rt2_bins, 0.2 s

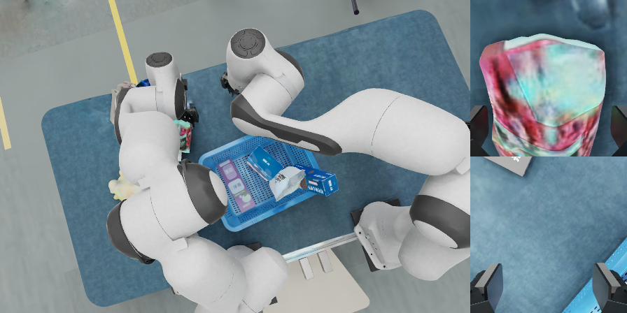R 494 90 219, -1 0 -100, -71 -71 1, 62. L 521 313 29, -31 8 -95, -28 -96 1, 85. Camera 204 208 1158, 14 -4 -99, -29 -96 0

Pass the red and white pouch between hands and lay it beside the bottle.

0 128 129 128 128 128 128 70 128 128 128 128 128 128 1
